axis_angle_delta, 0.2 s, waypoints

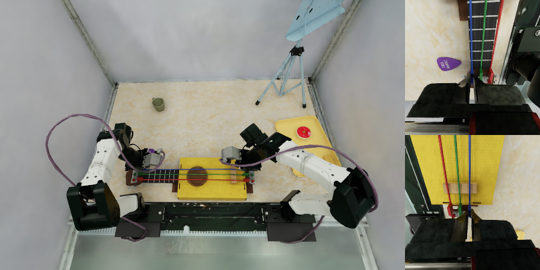R 165 -141 102, 1 41 -91, 100 -1 1, 6. L 172 303 97, -2 -34 -94, -100 3 1, 6. Camera -162 0 960, 50 4 -87, 1 -100 -4

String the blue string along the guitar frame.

right position: 0.1 1.1 -0.1; rotation: 0.13 0.87 0.47 0.3; gripper: 0.0
left position: 0.0 -0.7 0.0; rotation: 0.63 -0.26 0.74 1.0; gripper: 0.0
